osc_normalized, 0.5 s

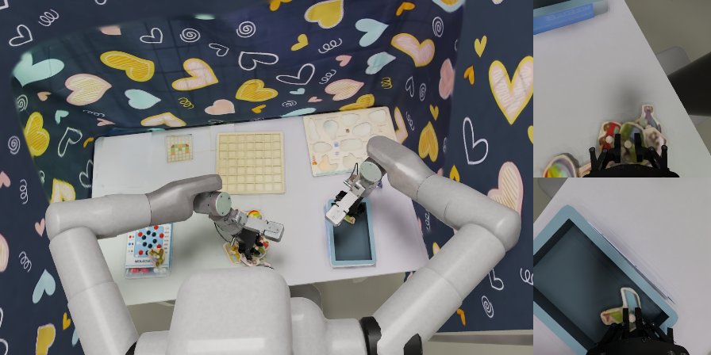R 351 -283 26, -21 23 -95, 75 67 0, 9. L 269 -14 32, -30 -39 -87, -90 41 12, 19. Camera 27 -40 1206, 36 -2 -93, -9 -100 -2

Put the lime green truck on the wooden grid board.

[0.002, 0.002, -0.003, 0.000, 0.004, -0.001, 0.33, -0.001, -0.001, -0.003, -0.003, 0.006, -0.003, 1.00]
